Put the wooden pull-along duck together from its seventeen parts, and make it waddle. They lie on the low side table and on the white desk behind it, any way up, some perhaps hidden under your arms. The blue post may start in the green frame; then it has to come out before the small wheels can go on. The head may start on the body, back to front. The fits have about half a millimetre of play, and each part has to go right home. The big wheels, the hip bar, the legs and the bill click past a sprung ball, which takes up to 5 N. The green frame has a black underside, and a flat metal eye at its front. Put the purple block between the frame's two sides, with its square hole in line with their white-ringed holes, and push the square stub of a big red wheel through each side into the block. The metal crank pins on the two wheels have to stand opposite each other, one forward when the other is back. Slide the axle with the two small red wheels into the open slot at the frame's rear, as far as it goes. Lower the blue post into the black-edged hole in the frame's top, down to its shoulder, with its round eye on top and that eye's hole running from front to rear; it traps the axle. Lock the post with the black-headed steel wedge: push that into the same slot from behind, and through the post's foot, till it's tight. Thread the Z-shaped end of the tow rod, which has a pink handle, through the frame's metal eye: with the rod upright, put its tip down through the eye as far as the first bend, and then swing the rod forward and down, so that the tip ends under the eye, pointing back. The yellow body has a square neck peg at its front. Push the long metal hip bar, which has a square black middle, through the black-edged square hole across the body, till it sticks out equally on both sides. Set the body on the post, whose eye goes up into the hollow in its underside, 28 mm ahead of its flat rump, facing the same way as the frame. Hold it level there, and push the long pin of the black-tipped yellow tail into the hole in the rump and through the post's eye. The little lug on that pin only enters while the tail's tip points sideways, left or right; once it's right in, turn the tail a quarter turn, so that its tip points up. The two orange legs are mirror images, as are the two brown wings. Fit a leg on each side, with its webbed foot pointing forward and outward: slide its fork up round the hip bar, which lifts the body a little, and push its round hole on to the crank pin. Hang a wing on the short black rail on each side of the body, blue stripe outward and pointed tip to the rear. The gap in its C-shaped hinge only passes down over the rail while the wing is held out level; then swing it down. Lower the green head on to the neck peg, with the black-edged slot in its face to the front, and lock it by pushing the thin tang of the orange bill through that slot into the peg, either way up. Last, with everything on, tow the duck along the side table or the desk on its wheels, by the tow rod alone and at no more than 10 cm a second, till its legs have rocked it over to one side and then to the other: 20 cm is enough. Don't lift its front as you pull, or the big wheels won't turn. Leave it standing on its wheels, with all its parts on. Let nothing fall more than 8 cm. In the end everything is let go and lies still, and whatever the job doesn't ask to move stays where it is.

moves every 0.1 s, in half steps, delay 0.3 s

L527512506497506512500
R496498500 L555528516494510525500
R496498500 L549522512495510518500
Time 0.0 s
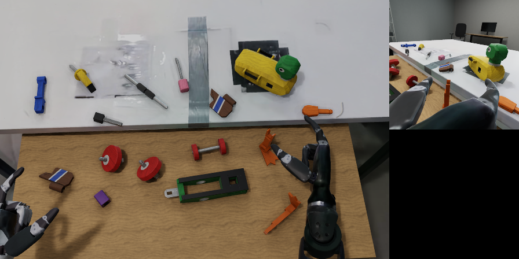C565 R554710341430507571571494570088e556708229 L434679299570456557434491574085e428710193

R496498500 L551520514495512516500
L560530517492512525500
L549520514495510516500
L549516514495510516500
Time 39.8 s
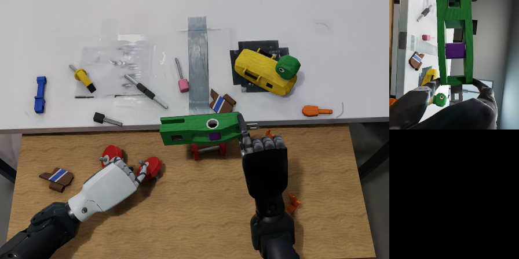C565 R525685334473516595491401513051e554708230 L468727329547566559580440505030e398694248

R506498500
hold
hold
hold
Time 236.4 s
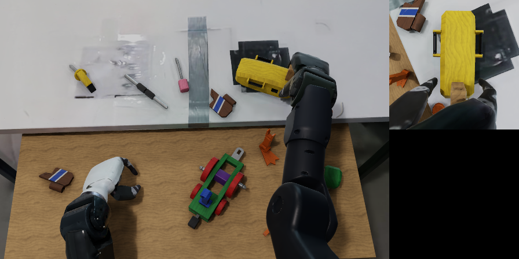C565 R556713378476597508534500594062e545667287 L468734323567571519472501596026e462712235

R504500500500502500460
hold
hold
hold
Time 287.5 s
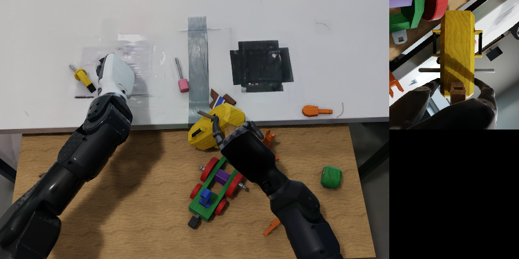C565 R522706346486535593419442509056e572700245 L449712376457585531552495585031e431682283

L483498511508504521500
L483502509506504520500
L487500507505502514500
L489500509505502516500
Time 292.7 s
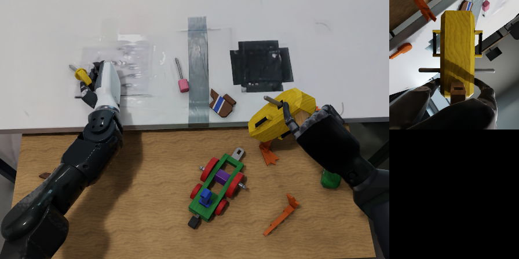C565 R556684342483537591419442508056e602684241 L435721383432559543558507581017e434681285

R566510495500506498490
R564518493500506498490
R569524489e519482486
R577530488500506500490e519482488
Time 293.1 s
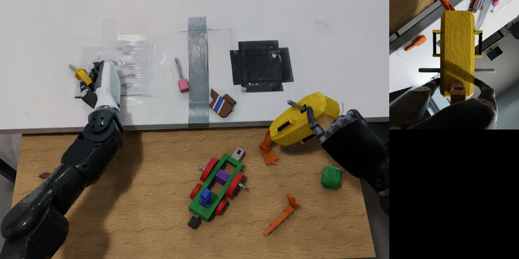C565 R567685340483537591418443508056e608679238 L435721383432559543558507581017e434681285

R564524493500508498490
R546528494
R534530493
R532534496
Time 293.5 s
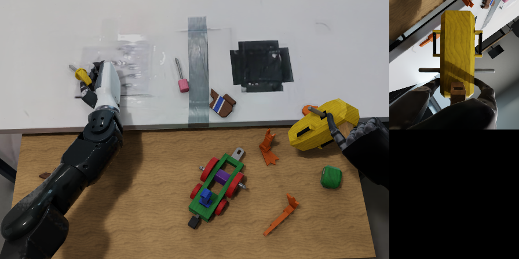C565 R577689338484536592419442508056e611677237 L435721383432559543558507581017e434681285

R526530496
R522524496500502500490
R518518499
R518516501
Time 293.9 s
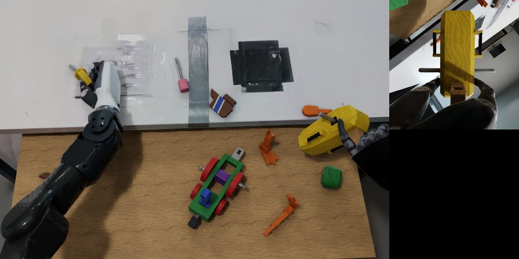C565 R583693337484536592419442509056e611677236 L435721383432559543558507581017e434681285

R516514501
R516514499
R516512499
R512508501
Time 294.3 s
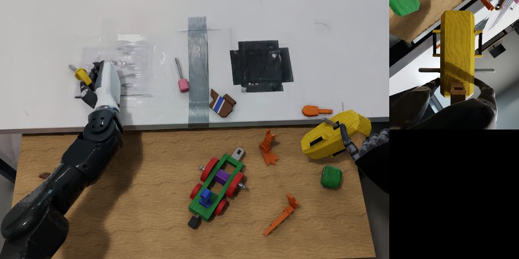C565 R585697336484535592419442508056e610678237 L435721383432559543558507581017e434681285

R510504501
R506500502
R508502501
R508502501
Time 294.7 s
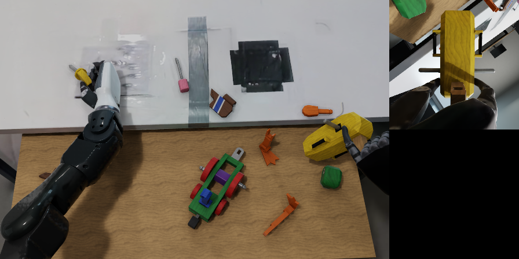C565 R586698336484536592419442509056e609678237 L435721383432559543558507581017e434681285

R508502499
R504500500
hold
hold
L498456498
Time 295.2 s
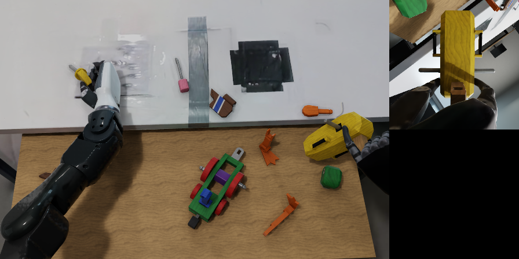C565 R587699336485535592419442509056e609678237 L435721383432559543558507581017e433681285

L496410498
L492374505
L488366507
L492366507
L494366506
L496364506
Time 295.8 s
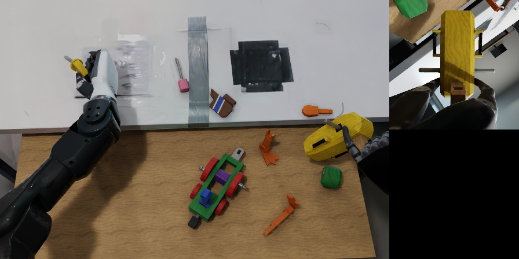C565 R587699336485535592419442509056e609678237 L436706382432560542558508581017e426677286

L496364506e470414532
L496362506e470402532
L491354509506498506490
L490352507506498504490
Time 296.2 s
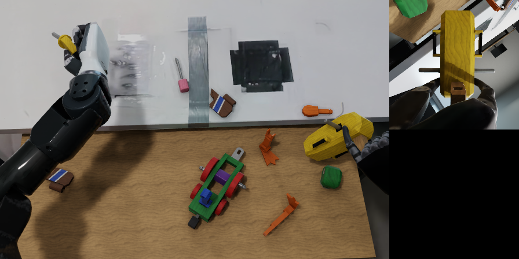C565 R587699336485535592419442509056e609678237 L436685382433561542558508581017e420668289

L498358504
L500406504e491428515
L498452504e492456507
L494480500
